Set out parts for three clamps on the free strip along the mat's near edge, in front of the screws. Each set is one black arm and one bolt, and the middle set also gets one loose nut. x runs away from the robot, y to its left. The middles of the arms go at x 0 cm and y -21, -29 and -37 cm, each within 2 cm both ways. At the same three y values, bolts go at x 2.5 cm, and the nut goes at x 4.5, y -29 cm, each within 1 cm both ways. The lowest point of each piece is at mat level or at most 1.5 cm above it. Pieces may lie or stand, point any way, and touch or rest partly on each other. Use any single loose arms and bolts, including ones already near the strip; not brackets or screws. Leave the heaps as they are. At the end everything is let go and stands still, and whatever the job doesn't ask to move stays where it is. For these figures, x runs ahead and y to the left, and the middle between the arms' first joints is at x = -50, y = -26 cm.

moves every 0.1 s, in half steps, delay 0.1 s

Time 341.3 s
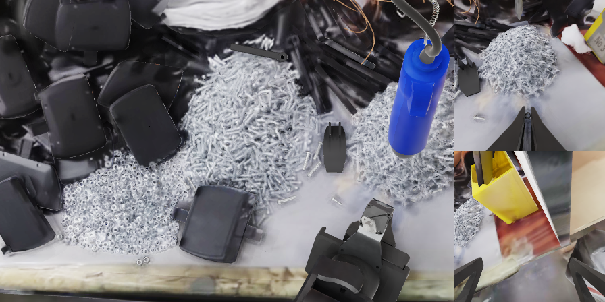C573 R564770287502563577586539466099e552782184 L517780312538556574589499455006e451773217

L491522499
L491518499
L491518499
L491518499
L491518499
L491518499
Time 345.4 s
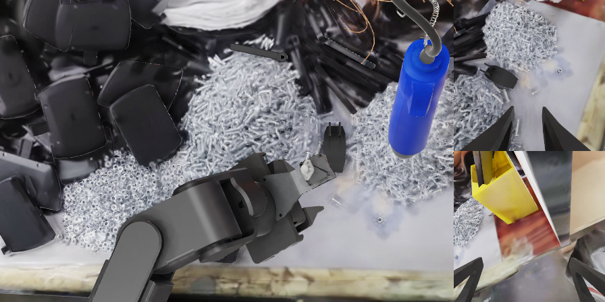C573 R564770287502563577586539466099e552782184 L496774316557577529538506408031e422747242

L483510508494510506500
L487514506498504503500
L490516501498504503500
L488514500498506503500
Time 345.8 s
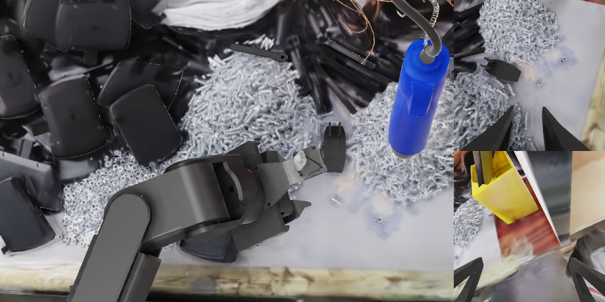C573 R564770287502563577586539466099e552782184 L493776317556579523532505405031e422742245

L490510505
L491504506
L494500501
hold
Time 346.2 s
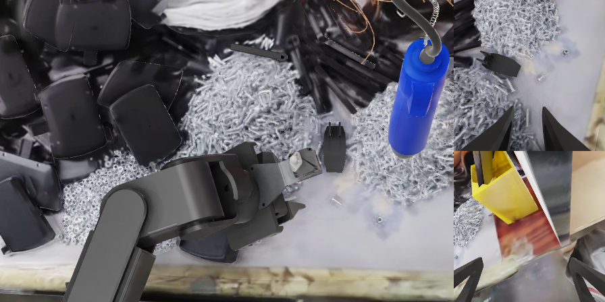C573 R564770287502563577586539466099e552782184 L492778317556580520529504404031e422741246

hold
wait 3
L500512500497502501490
L497528498494502501490
L496536495492498502494
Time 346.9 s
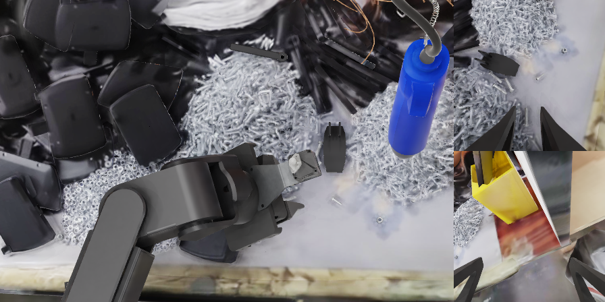C573 R564770287502563577586539466099e552782184 L492779317556580520528504404027e421741246

L501532487492498502500
L505526484493500500500
L508522484
L506526483
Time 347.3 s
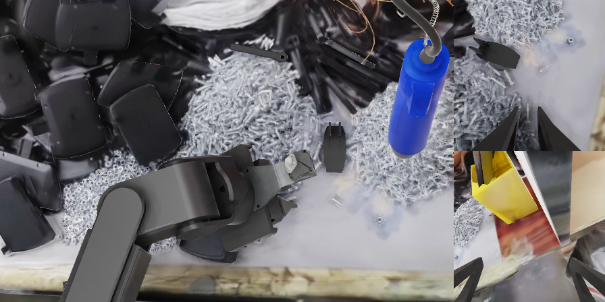C573 R564770287502563577586539466099e552782184 L490782317555582518529502404021e421741246

L505530480494500499500
L507528481493502500489
L506520487494502501489
L504520490496500502485
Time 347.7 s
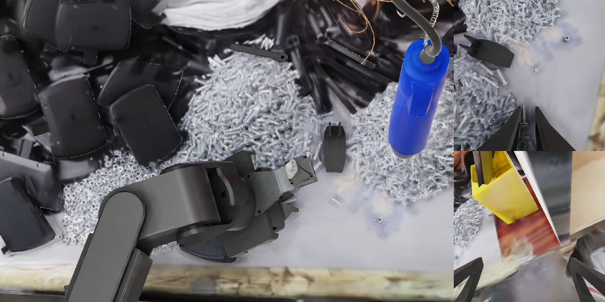C573 R564770287502563577586539466099e552782184 L490784316556581517528500404013e421742245

L504520490496500502491
L505518489496500500495
L505518489496500500495
L505518489496500500495
L504494505502500501495
L505470522506500501495
L505454529509500501495
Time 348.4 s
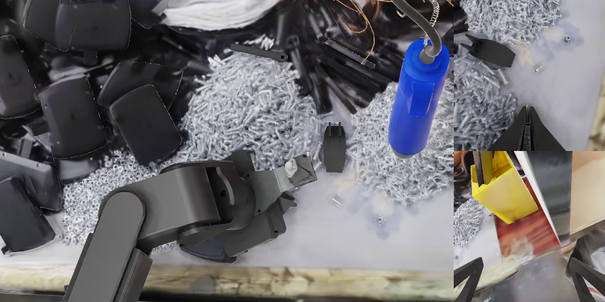C573 R564770287502563577586539466099e552782184 L490784316555581517529501404005e421742246

L505448534510500499495
L506454520508502498495
L503466507
L503478502
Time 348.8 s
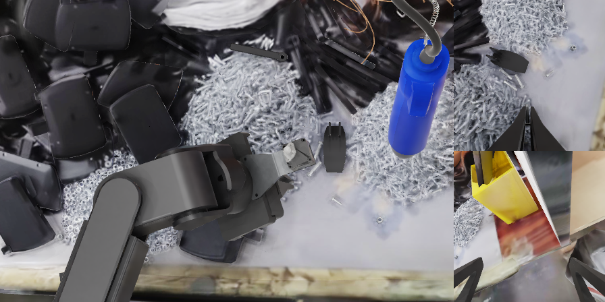C573 R564770287502563577586539466099e552782184 L490778320554582520529504404005e421739248

L507484504
L507486504
L505486503
L507486504
L507486504
L505486503
L507486504
L507486504
L507486504
L507486504
L507486504
L505488503
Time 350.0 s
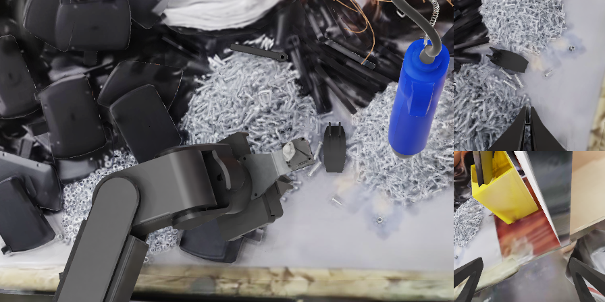C573 R564770287502563577586539466099e552782184 L490777320554582520529504404005e421739248

L503490502
L502494501
hold
hold
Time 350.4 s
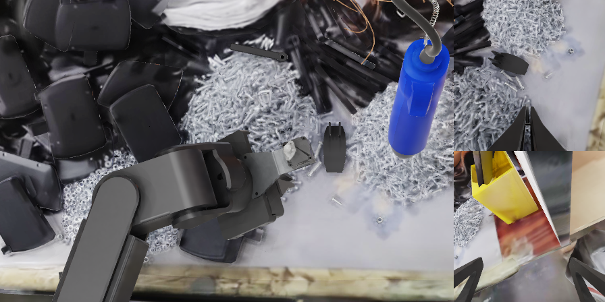C573 R564770287502563577586539466099e552782184 L490776320555581520529505404005e421739247

hold
L523496486504496498495
L543494468506494494496
L564502446510494492496
L569520437507492493496
L578512435508494491496
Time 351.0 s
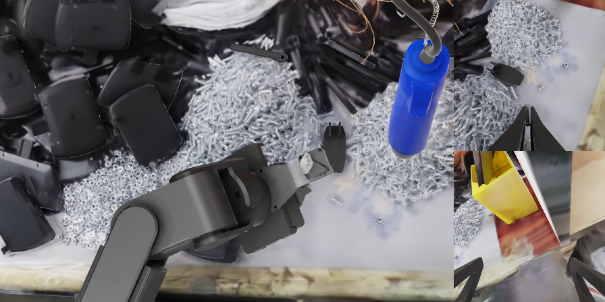C573 R564770287502563577586539466099e552782184 L496774316555578529536509407005e422745243

L553500460507498493496
L557500469503496495496
L561512477498488499496
L587514462498492496496
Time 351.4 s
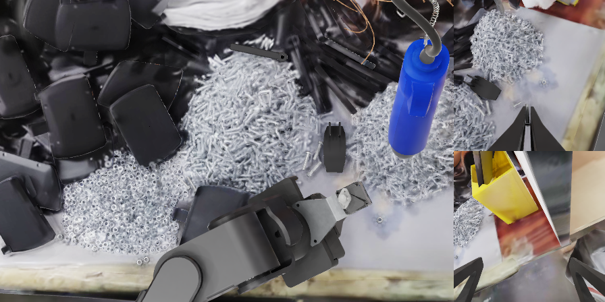C573 R564770287502563577586539466099e552782184 L504775311554576536542513410005e426753238

L563518466
L557518476491498499496
L559520492489490503496
L576520491488490500496
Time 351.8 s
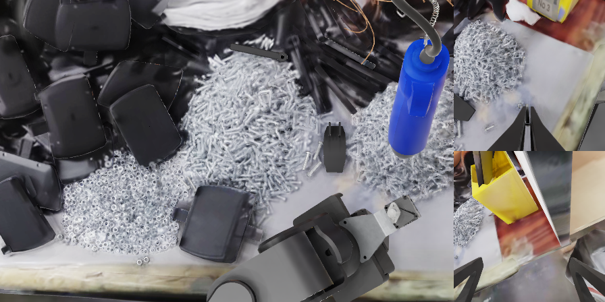C573 R564770287502563577586539466099e552782184 L518776307553576539549510413005e436757237

L563522485488496500496
L539528494488496504496
L529532499487494506496
L531528500488494504496
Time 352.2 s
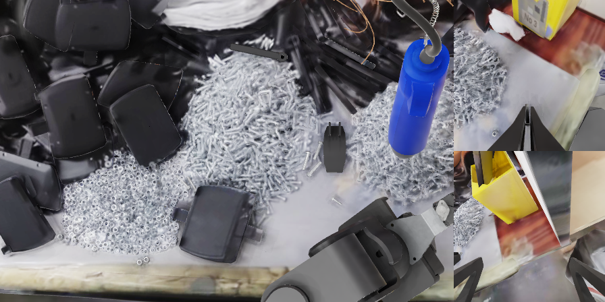C573 R564770287502563577586539466099e552782184 L528778306551578536553504415005e446758238

L532518498491498504496
L523516498492498505496
L514516499495498504496
L514520497e503490511
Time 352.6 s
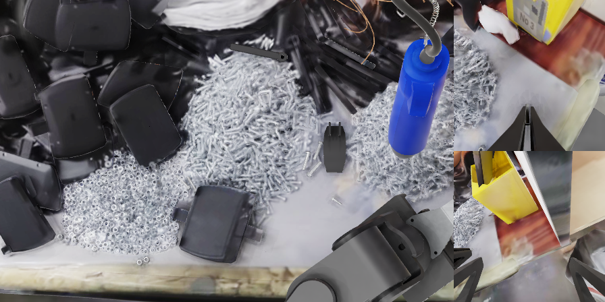C573 R564770287502563577586539466099e552782184 L533780306549580533555501416005e451757239

L511522497e499488513
L506524499
L496530502495498504496
L496526500495498504496
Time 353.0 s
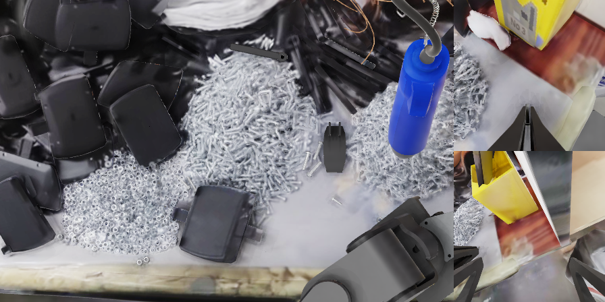C573 R564770287502563577586539466099e552782184 L536781305550580533554501416005e452756241

L498518499
L498512499
L498512499
L498512499
L498512499
